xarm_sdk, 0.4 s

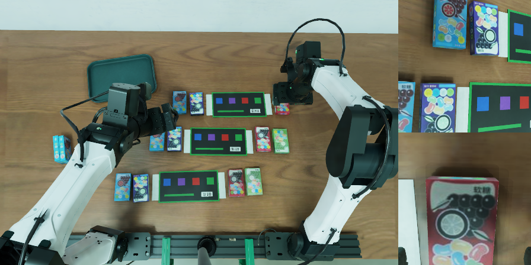R 447 -265 39, 18 0 -98, 1 -100 0, 71. L 337 131 147, 51 -37 -78, 3 -89 45, 89. Camera 65 32 799, 33 -1 -94, 0 -100 1
right.set_servo_cartesian([447.1, -265.0, 39.5, 179.8, -10.3, 0.7])
right.set_gripper_position(670)
left.set_servo_cartesian([337.1, 130.8, 146.8, 149.9, -26.3, 16.3])
left.set_gripper_position(838)

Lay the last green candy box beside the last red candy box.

right.set_servo_cartesian([417.6, -332.2, 69.1, 179.1, -28.1, 0.0])
right.set_gripper_position(774)
left.set_servo_cartesian([337.0, 130.7, 146.7, 149.8, -26.3, 16.4])
left.set_gripper_position(850)
